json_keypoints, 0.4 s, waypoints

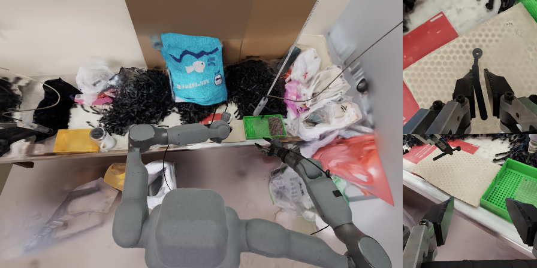R 457 -335 154, 64 50 -59, 61 -79 -1, 59. L 575 -156 72, 45 -19 -87, -38 -92 0, 12. Camera 34 -12 1203, 40 0 -92, 4 -100 2
{"right": {"points": [380.6, -394.8, 224.9, 432.6, -303.7, 154.5, 481.2, -366.1, 154.1]}, "left": {"points": [520.4, -133.4, 176.4, 568.6, -171.1, 71.9, 580.8, -141.5, 71.8]}}

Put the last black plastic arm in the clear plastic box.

{"right": {"points": [380.7, -394.7, 225.1, 432.3, -303.2, 154.7, 481.5, -366.2, 154.3]}, "left": {"points": [504.0, 11.1, 199.7, 556.9, -19.0, 95.8, 563.6, -0.1, 95.7]}}
